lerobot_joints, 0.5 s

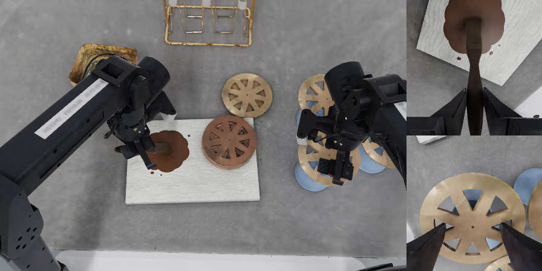R joints 13 88 73 -73 0 -62, 264 -243 134, -1 -1 -100, 97 -26 -1, 65. L joints -29 103 86 -79 -4 30, 275 162 120, -8 11 -99, -86 -51 1, 20. Camera 3 2 856, 38 2 -93, 2 -100 -1
{"right_j1.pos": 12.9, "right_j2.pos": 88.5, "right_j3.pos": 72.7, "right_j4.pos": -73.1, "right_j5.pos": 0.2, "right_j6.pos": -61.8, "right_grip.pos": 74, "left_j1.pos": -29.2, "left_j2.pos": 103.5, "left_j3.pos": 86.4, "left_j4.pos": -79.0, "left_j5.pos": -3.9, "left_j6.pos": 29.7, "left_grip.pos": 23}

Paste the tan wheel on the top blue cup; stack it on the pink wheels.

{"right_j1.pos": 13.1, "right_j2.pos": 88.9, "right_j3.pos": 77.6, "right_j4.pos": -74.8, "right_j5.pos": -13.2, "right_j6.pos": -59.8, "right_grip.pos": 60, "left_j1.pos": -27.2, "left_j2.pos": 102.2, "left_j3.pos": 88.7, "left_j4.pos": -80.2, "left_j5.pos": -2.3, "left_j6.pos": 34.1, "left_grip.pos": 0}
